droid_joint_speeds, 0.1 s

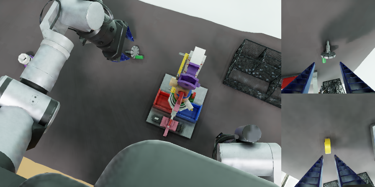R joints -8 -11 18 -118 0 102 139, 313 -188 43, 17 -6 -98, 46 89 3, 29. L joints -43 27 -2 -59 47 76 -6, 515 218 63, 27 -30 -91, 96 14 24, 61. Camera 114 21 892, 30 12 -95, 36 -93 0

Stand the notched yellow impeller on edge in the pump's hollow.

[0.02, 0.00, 0.01, 0.09, 0.01, -0.13, 0.00, 0.71, 0.00, 0.00, 0.00, 0.00, 0.00, 0.00, 0.00, 0.41]
